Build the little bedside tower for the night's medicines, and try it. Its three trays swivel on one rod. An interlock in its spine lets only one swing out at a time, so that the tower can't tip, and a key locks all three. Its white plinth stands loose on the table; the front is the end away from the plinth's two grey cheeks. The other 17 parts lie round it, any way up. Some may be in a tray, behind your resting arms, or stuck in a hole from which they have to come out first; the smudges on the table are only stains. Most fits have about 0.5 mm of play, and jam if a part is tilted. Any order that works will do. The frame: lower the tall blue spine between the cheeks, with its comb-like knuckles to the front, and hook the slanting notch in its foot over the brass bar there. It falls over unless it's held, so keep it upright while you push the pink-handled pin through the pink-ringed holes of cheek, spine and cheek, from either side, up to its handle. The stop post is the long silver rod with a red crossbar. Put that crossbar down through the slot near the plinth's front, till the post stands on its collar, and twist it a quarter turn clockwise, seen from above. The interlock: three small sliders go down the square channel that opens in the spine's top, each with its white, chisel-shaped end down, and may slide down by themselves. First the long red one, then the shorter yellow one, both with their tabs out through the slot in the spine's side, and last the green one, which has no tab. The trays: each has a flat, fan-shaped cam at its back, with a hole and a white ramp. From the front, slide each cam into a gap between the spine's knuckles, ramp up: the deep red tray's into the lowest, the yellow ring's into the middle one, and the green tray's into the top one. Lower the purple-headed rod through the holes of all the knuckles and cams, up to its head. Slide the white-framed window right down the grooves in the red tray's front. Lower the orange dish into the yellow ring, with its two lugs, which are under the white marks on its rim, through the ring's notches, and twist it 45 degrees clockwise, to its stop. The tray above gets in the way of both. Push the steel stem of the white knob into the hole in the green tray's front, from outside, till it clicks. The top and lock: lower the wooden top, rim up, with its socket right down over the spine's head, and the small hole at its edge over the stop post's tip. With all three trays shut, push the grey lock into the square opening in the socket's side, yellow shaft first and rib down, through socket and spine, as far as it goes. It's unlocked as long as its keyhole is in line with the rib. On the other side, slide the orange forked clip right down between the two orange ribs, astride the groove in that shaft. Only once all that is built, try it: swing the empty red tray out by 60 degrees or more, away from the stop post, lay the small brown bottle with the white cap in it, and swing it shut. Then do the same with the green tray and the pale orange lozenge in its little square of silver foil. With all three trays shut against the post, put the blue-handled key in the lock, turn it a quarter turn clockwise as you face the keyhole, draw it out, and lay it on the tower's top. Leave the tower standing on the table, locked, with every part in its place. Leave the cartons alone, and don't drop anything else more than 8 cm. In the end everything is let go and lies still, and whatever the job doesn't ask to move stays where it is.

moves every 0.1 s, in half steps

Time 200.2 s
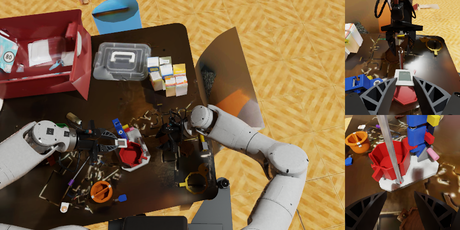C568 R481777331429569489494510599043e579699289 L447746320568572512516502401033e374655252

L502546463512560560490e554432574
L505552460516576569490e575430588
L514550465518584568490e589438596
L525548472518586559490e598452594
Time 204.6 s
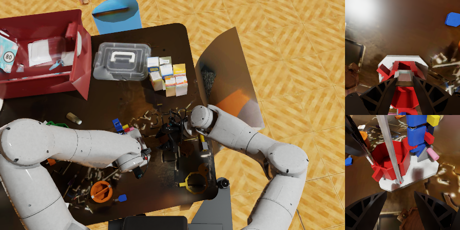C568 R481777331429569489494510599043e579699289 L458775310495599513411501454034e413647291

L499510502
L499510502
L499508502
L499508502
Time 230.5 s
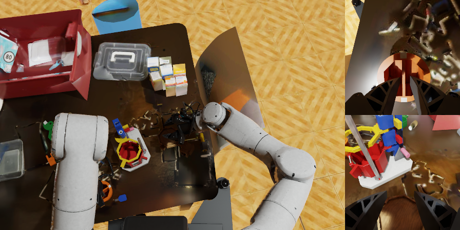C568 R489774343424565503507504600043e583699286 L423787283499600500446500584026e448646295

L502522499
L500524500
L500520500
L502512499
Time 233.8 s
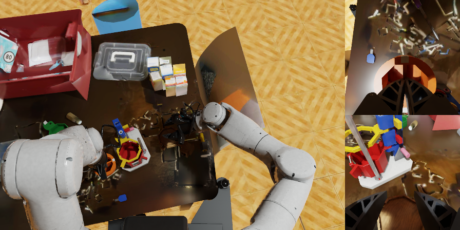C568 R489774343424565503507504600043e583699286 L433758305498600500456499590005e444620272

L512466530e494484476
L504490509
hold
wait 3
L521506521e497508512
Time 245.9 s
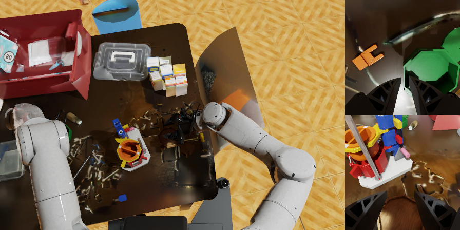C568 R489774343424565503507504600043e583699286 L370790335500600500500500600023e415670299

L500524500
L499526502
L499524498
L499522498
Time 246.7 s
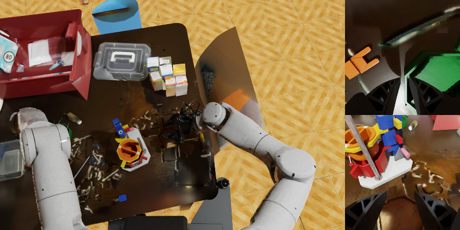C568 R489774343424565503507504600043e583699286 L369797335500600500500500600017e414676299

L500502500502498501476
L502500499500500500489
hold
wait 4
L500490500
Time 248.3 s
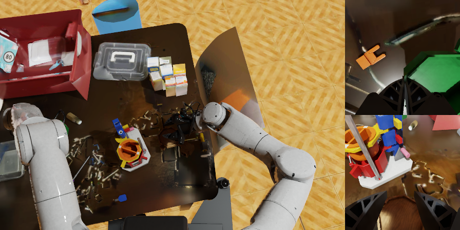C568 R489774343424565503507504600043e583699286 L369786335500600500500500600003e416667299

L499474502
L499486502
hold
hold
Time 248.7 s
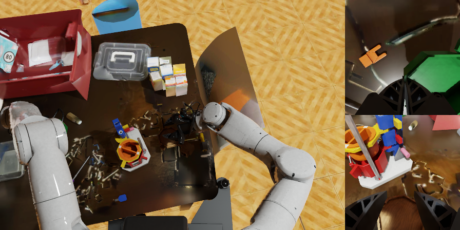C568 R489774343424565503507504600043e583699286 L369784335500600500500500600003e416665299

hold
L506498500501498498497e500496500
L520494495501496496497e501482496
L544488492502492494497e504462493
L567480490502488492497e508444488
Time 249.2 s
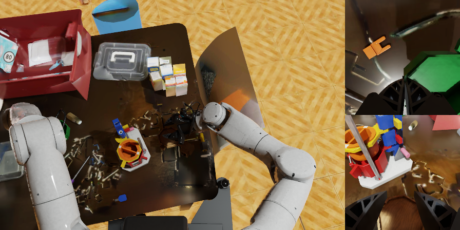C568 R489774343424565503507504600043e583699286 L375782333502600500495500600003e417660297

L591472486503488490497e512430480
L610464479501492490497e512418472
L625456471499496489497e512414464
L635448464501500490497e515410454
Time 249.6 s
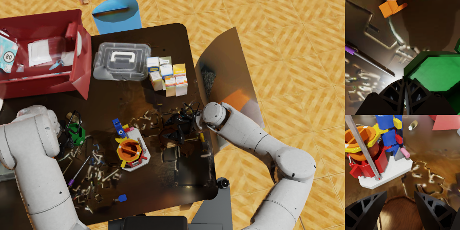C568 R489774343424565503507504600043e583699286 L397776326508600499490502599003e419645292

L633444455500506492497e515412448
L625442446498510493497e514420444
L610444442499512498497e513428441
L591450443500514500497e510438443
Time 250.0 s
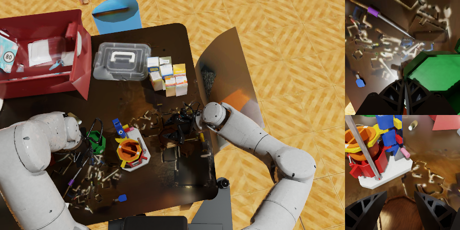C568 R489774343424565503507504600043e583699286 L420766314510599496496504600003e422630281

L573458448502514501497e508450448
L549468460501512502497e507464460
L530480475499508502497e505478474
L512490493e503492490
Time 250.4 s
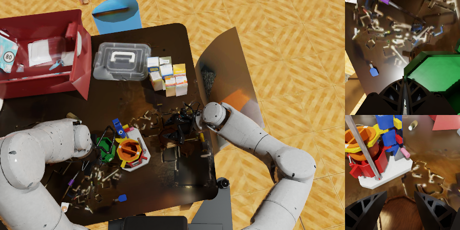C568 R489774343424565503507504600043e583699286 L429760307509600495503504600003e423623274

L502498499
hold
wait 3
L516502501502506501497e510498501
L558506494505520505497e538496507
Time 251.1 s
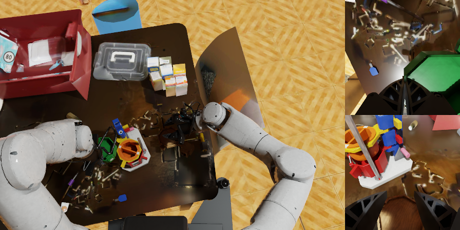C568 R489774343424565503507504600043e583699286 L432760307507600497507503600003e426623274

L600514477507538510497e570494510
L619522455507548510497e586498512
L604526440504546509497e583502509
L567520448500532508497e559504506
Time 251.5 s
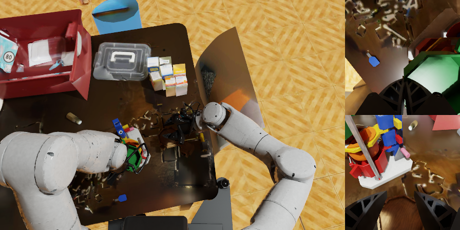C568 R489774343424565503507504600043e583699286 L452764299500600501536499593003e439622276

L526510474499514504497e526502503
L506502493
hold
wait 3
L497502503
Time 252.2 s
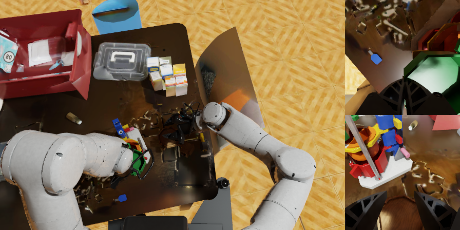C568 R489774343424565503507504600043e583699286 L454765297499600500539500592003e442623276

L493502509501502498497
L492502512
L494502513
L495502511
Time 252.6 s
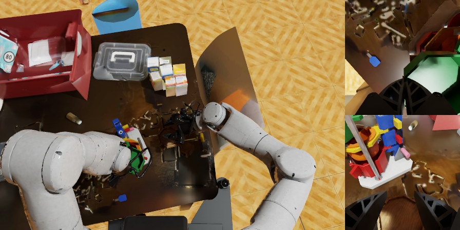C568 R489774343424565503507504600043e583699286 L452765299500600501540500592003e441623277

L498500508
L498500506
L498500508
L495500509
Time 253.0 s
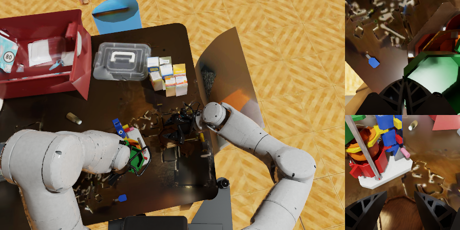C568 R489774343424565503507504600043e583699286 L452765300500600501540500592003e441623277

L497500510
L498502506
L498502506
L498500508
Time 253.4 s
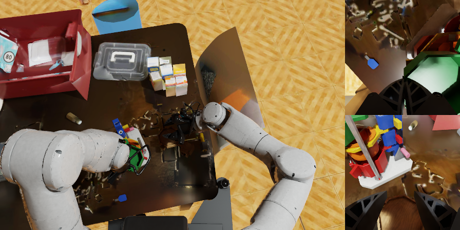C568 R489774343424565503507504600043e583699286 L451765301500600501540500592003e441623277

L497500510
L496500507
L496502505
L498502506
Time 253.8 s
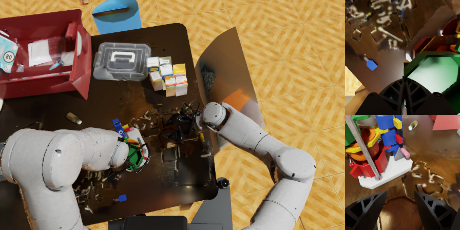C568 R489774343424565503507504600043e583699286 L451765302500600501540500592003e441624278

L498502508
L496502507
L496502507
L498502506
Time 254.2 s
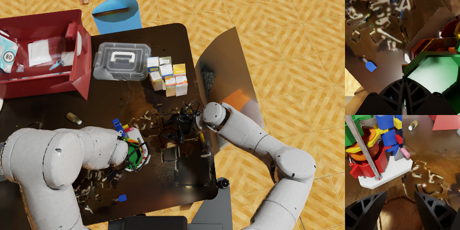C568 R489774343424565503507504600043e583699286 L450766303500600501540500592003e440624278

L499500504
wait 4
L502500501
L499500504
L497500510
L497500510
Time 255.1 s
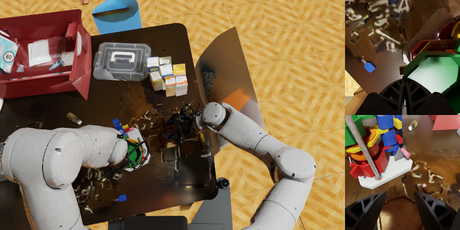C568 R489774343424565503507504600043e583699286 L450766305500600501540500592003e440624279

L495500509
L495500509
L495502511
L497502510
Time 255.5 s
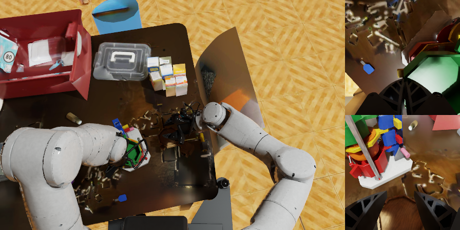C568 R489774343424565503507504600043e583699286 L449766306500600500540500592003e440625279

L498500508
L498500506
L498500508
L497500510500498500497
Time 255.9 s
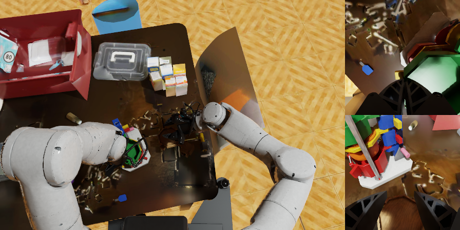C568 R489774343424565503507504600043e583699286 L449766307500600500540500592003e440625279

L498500508
L500502506502496501497
L502502507502494501497
L502500507500494500497
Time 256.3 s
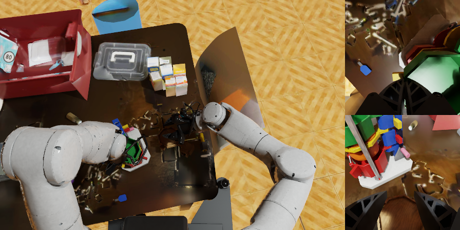C568 R489774343424565503507504600043e583699286 L448766309500600501537499593003e440625280

L504500507500494500497
L503500505
L503500505500496500497
L504500507500494500497
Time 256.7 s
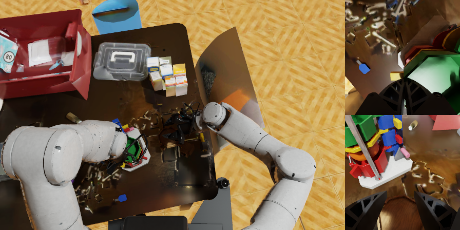C568 R489774343424565503507504600043e583699286 L449766310499600501534500594003e440626280

L502500507
hold
hold
hold
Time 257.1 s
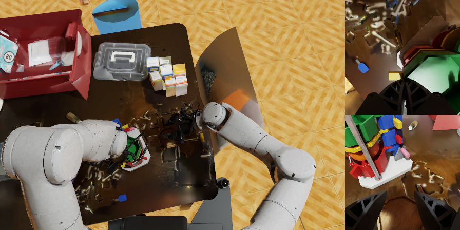C568 R489774343424565503507504600043e583699286 L449766310500600501533500594003e440626280

L502500501500500500514
L500500500500500500509
L500500500500500500506
hold
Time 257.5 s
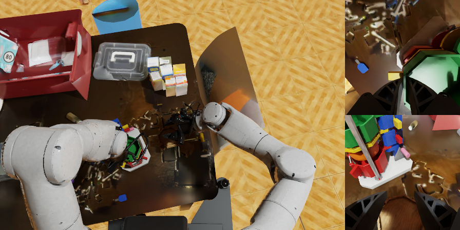C568 R489774343424565503507504600043e583699286 L449766310500600501533499594012e439625279

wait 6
L500478500e496486484
L500434500e487460451
L503422503e484454439
L504454507e491474464
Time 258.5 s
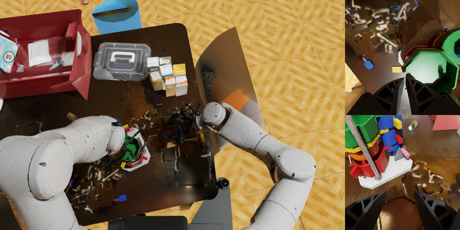C568 R489774343424565503507504600043e583699286 L449755310499600500533500594012e438620273

L504486501
L503498497
hold
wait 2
L500500500501496498500e496500501
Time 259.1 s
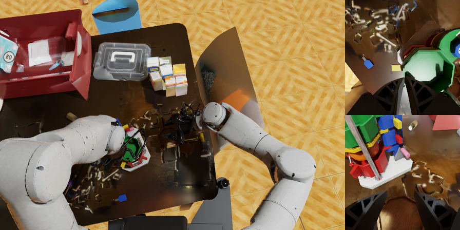C568 R489774343424565503507504600043e583699286 L449754310500600501532499595012e436619272

L498498506500482492500e479500500
L492496514502462484500e456502500
L485496523502446478500e436506498
L478498525499432473500e420512496
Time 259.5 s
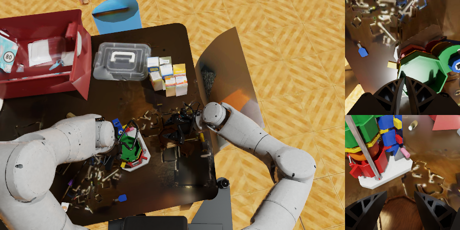C568 R489774343424565503507504600043e583699286 L448754313512599503502497600012e427620271

L471500527499422468500e407518492
L462506523495414467500e400526486
L456512515489410466500e397534481
L452520507485408465500e396542477
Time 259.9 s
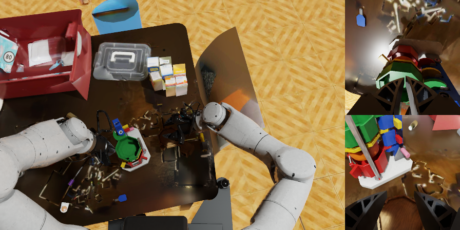C568 R489774343424565503507504600043e583699286 L440755317531595511443509582012e408625268

L453528497481410463500e399548473
L456534487477416464500e409552470
L462538479476422468500e419554469
L472540475475432472500e433550471
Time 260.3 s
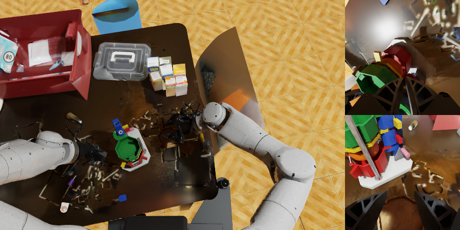C568 R489774343424565503507504600043e583699286 L432762314544588519413536533012e391635263

L483534472478446475500e447546475
L486528477483462481500e462536479
L492518483489478488500e477522487
L495508495497490497500e491508495
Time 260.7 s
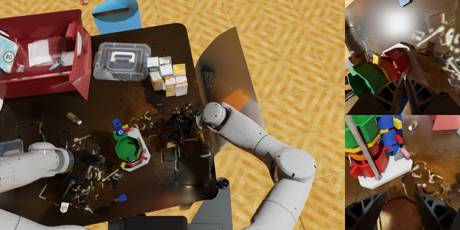C568 R489774343424565503507504600043e583699286 L430766311549585521413549507012e384641259

hold
hold
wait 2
L501502502498498499500e498504501
L503508511497490495500e487518501
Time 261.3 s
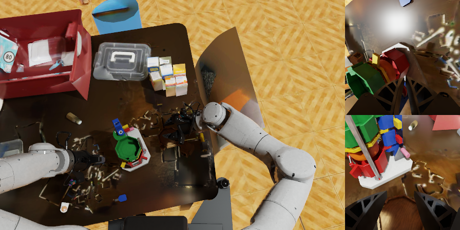C568 R489774343424565503507504600043e583699286 L430767311549584522413549505012e383643259

L506518523494478490500e476538497
L505530526487466486500e465558492
L504536528482458482500e457574484
L499542527477450477500e454588472
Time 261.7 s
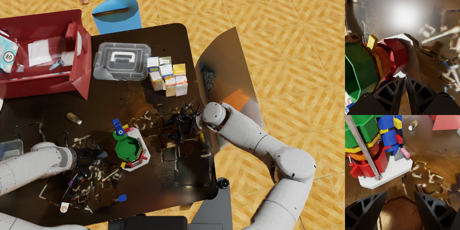C568 R489774343424565503507504600043e583699286 L431773317551582526421557477012e376654256

L491544518473442471500e455596460
L479548507467436470500e460600445
L468546495462434466500e466600430
L455542483461434462500e474596416
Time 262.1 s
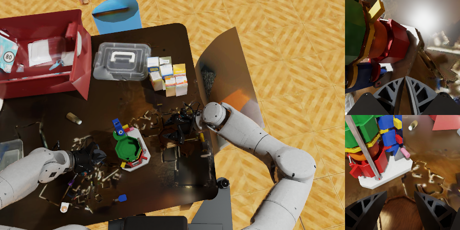C568 R489774343424565503507504600043e583699286 L426781318556577531455559433012e369673244

L441536473461432460500e486588404
L430530461464434459500e497576395
L418526445466438459500e506560391
L415512447474442461500e515546396
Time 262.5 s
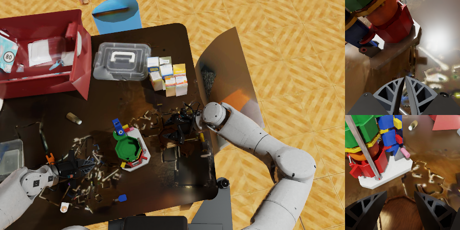C568 R489774343424565503507504600043e583699286 L413785310562568539507544411012e368687225

L411500448481446465500e520532402
L413500442483454472500e523520411
L424496447490462478500e523512427
L441494460494472486500e520504445
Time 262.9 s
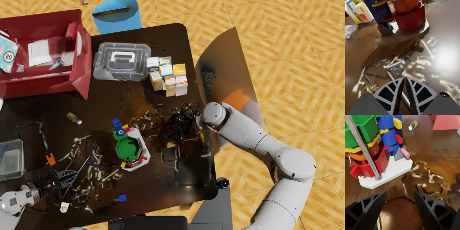C568 R489774343424565503507504600043e583699286 L398784300561560551541531414012e372692209

L463498471496482493500e511500468
L482498489499492498500e506500487
L495502496
L496500499
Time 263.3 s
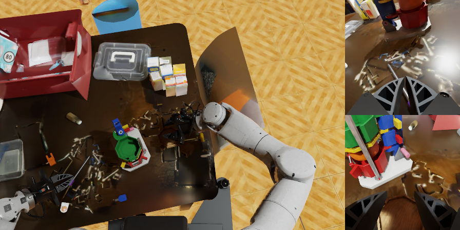C568 R489774343424565503507504600043e583699286 L395784298560559554547529416012e373692205

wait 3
L493506494499492496500e504502495
L483518481493470481500e509506482
L469534462486448467500e518510466
L456546444481436463500e523512457
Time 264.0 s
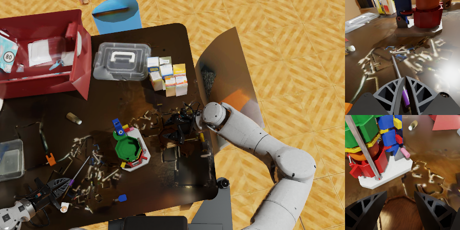C568 R489774343424565503507504600043e583699286 L390787294553553566571514431012e375693201

L454548441482438468500e525510457
L468536453487458480500e516506471
L486518477494484492500e508502488
L495504495
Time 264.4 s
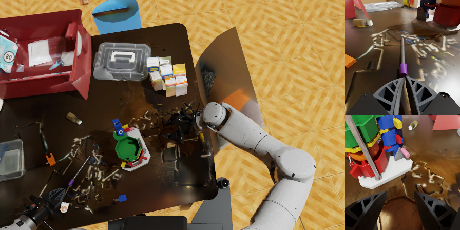C568 R489774343424565503507504600043e583699286 L385793286543552574586500449012e378694196

hold
hold
hold
L504506509500498500523
L509514519500498500523
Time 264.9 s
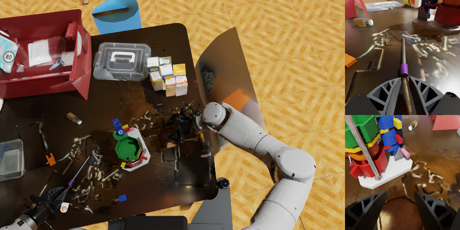C568 R489774343424565503507504600043e583699286 L385794287542552574587500450028e378695196

L508510515500500500513
L508508517
L509514519
L508510515
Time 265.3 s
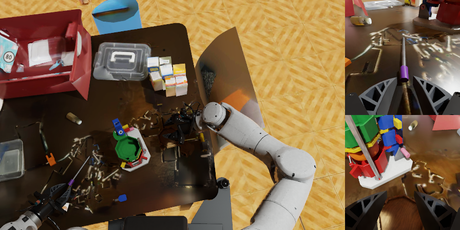C568 R489774343424565503507504600043e583699286 L387796291543552574587500450035e378697198

L508510517
L509514519
L509510519
L504504514
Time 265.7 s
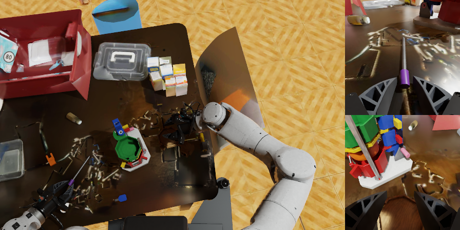C568 R489774343424565503507504600043e583699286 L388798294543552574587500450035e378700200

L502504507
L501504504500500500465
L499502502500500500465
L500500500499500502479
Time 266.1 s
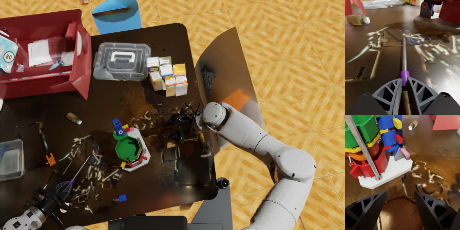C568 R489774343424565503507504600043e583699286 L389799294542552574587500450014e378700200

L500500500499500502487
L500500500500500500486
L500502500500500500486
L500500500
L501500498
L501490498
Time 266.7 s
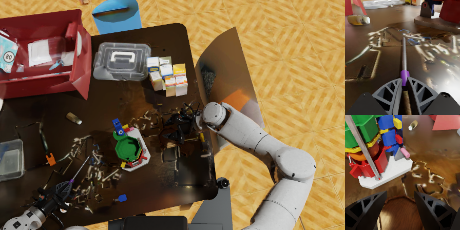C568 R489774343424565503507504600043e583699286 L388798294542552574587500451014e378700200

L502482501
L502474501
L501472498
L501472498
